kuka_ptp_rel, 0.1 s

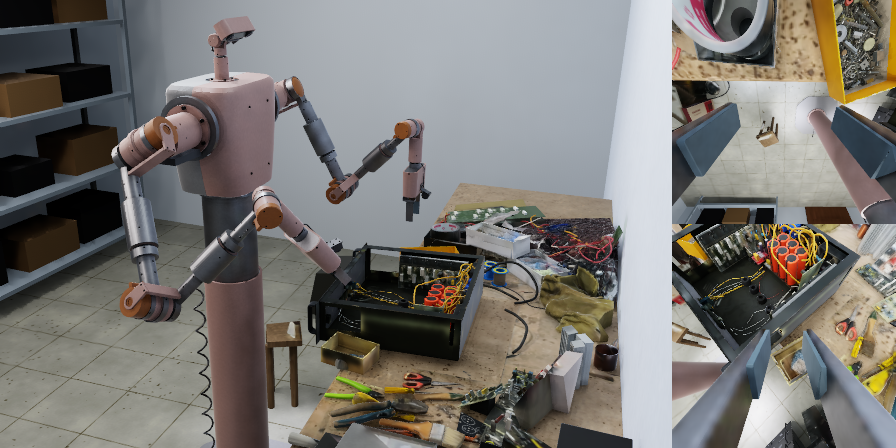R joints 123 -58 -95 -110 61 99 -18, 453 -294 211, 44 47 -77, 73 -68 0, 27. L joints -115 -86 103 -109 -14 132 -19, 456 405 139, 0 -2 -100, -1 -100 2, 78. Camera 941 -1678 879, -32 88 -34, 94 34 0

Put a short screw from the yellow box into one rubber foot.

R: PTP_REL {A1 0.04, A2 -0.13, A3 0.02, A4 -0.06, A5 0.05, A6 0.07, A7 0.18}
R: GRIP(26.4)
L: PTP_REL {A1 -0.34, A2 0.18, A3 1.54, A4 0.76, A5 -0.76, A6 -1.14, A7 3.29}
